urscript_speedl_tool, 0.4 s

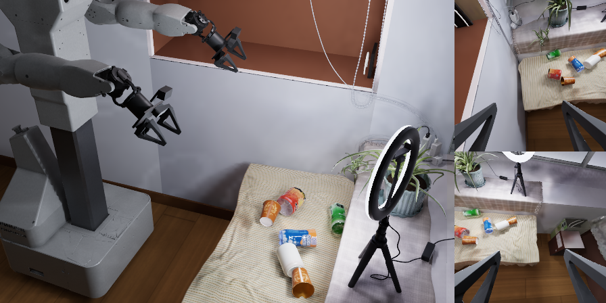R -159 760 1189, 71 59 -38, -36 -15 -92, 89. L 45 790 1740, 74 65 -20, -38 15 -91, 89. Base. Camera 1323, 0 56 83, 100 0 0

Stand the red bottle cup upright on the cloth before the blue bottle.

speedl(in_tool([0.000, 0.000, 0.000, 0.00, 0.00, 0.00]), a=5) # right
rq_move(1) # right
speedl(in_tool([0.000, 0.000, 0.000, 0.00, 0.00, 0.00]), a=5) # left
rq_move(3) # left
set_base([0.047, -0.010, 0.000])
